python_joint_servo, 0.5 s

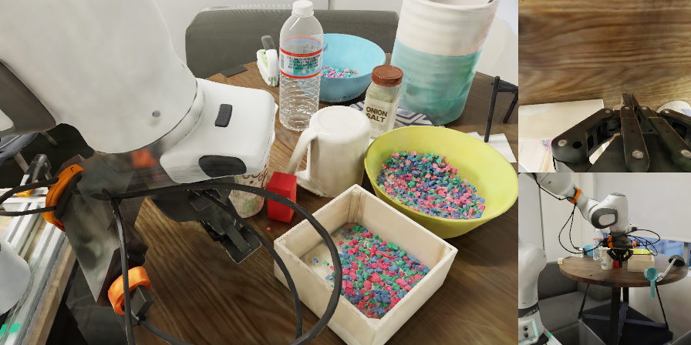R joints 11 -25 -33 -148 1 139 -53, 441 -127 41, 26 16 -95, -53 85 0, 4. Camera 464 -421 407, 1 75 -66, 100 -4 -3
arm.servo_j([0.198, -0.434, -0.571, -2.590, 0.021, 2.423, -0.921])
arm.gripper.move(0.004)

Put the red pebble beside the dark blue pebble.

arm.servo_j([0.175, -0.445, -0.548, -2.581, -0.003, 2.387, -0.891])
arm.gripper.move(0.000)
